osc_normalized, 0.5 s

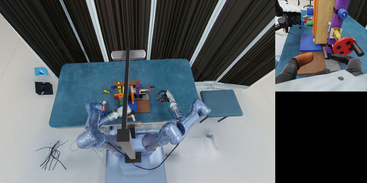R 369 -218 183, 17 94 -29, 98 -15 11, 32, tips 3 100 113, -8 127 135, -13 79 74, -29 85 66, -47 88 59. L 246 8 101, -23 -55 -80, 43 -80 43, 21, tips -2 103 111, 14 124 133, 23 76 91, 36 82 75, 55 87 71. Camera -157 -29 1265, 47 -2 -88, -5 -100 -1

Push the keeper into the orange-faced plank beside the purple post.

[-0.158, 0.126, -0.023, 0.341, 0.445, -0.067, 0.26, 0.000, 0.000, 0.000, 0.000, 0.000, 0.000, 0.000, 0.000, 0.000, 0.000, 0.000, 0.000, 0.000, 0.000, 0.000, 0.000, -0.094, 0.421, -0.441, -0.306, -0.124, 1.00, 0.000, 0.000, 0.000, 0.000, 0.000, 0.000, 0.000, 0.000, 0.000, 0.000, 0.000, 0.000, 0.000, 0.000, 0.000]
